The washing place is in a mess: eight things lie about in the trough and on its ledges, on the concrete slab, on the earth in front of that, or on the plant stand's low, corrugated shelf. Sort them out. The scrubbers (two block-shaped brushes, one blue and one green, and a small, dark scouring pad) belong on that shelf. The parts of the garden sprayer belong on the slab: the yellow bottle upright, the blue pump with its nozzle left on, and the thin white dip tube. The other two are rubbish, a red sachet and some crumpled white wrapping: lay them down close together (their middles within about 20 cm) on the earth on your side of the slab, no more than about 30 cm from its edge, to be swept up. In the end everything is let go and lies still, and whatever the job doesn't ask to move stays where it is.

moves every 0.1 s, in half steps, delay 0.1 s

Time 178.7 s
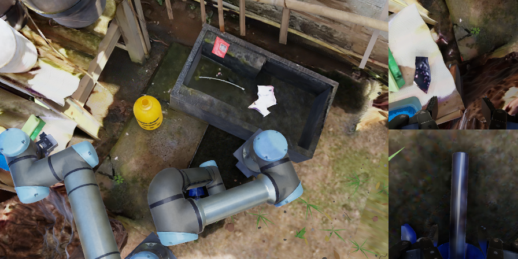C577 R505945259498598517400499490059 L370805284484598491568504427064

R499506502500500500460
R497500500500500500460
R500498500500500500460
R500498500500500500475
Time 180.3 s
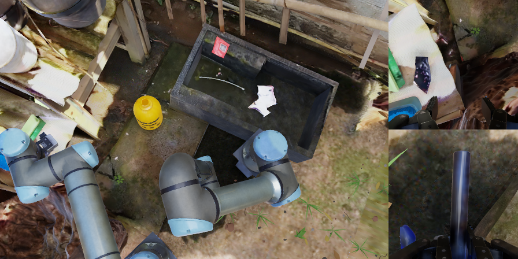C577 R492920263500598518400502491024 L370805284484598491568504427064

R363462560
R361468564499504502490
R361470564
R365492564498504503490
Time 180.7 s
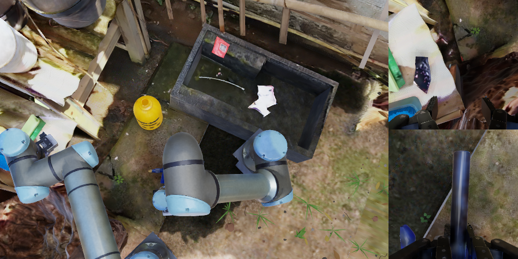C577 R467914275500598518400502493024 L370805284484598491568504427064

R368508564
R413554543
R455586521
R492586504
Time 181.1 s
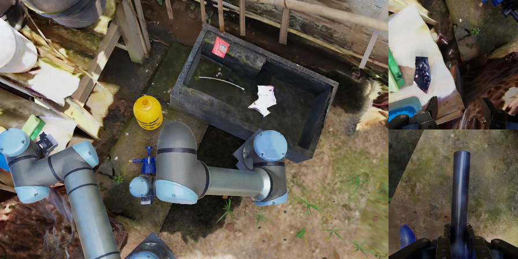C577 R449921283500598517400501494024 L370805284484598491568504427064

R493558502
R500534500
R500528500
R500516500
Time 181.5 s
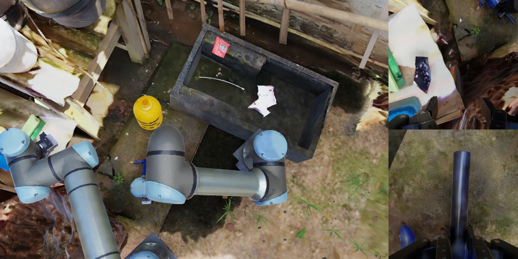C577 R449929283500598517400501494024 L370805284484598491568504427064

R500506500
hold
hold
R500502500500500500530
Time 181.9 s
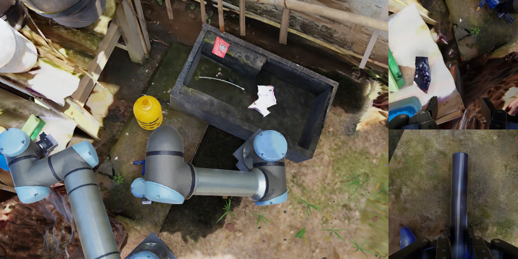C577 R448930283499598517400500494024 L370805284484598491568504427064

R500502500500500500530
R500502500500500500530
R500502500500500500520
R500502500500500500508
